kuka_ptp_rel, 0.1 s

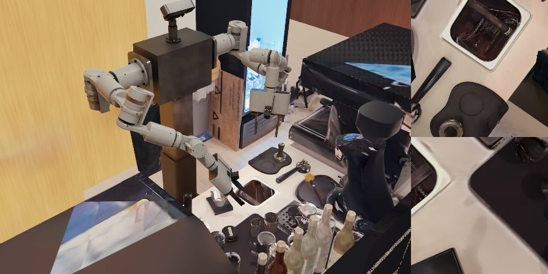R joints 1 82 -30 -71 82 26 27, 547 -110 118, 43 44 -79, 74 -67 2, 88. L joints 4 98 -34 -72 -69 107 -17, 474 107 287, 14 -20 -97, -82 -58 0, 78. Torso joints 340. Base. Camera 1413 -1075 1282, -62 55 -56, 67 75 0

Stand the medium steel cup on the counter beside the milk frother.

R: PTP_REL {A1 -1.98, A2 0.95, A3 1.79, A4 5.81, A5 3.76, A6 -0.65, A7 -5.56}
R: GRIP(87.2)
L: GRIP(77.6)
